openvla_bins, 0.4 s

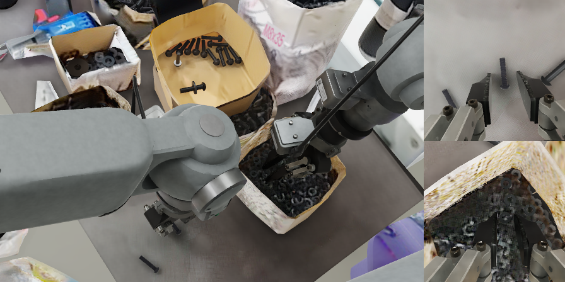R 87 47 899, -49 44 75, -23 -90 38, 20. L -54 125 873, -10 41 91, 82 -48 31, 26. Camera 860, 10 -41 -90

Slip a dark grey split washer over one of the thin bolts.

128 129 129 128 128 128 0 128 129 130 128 129 129 0
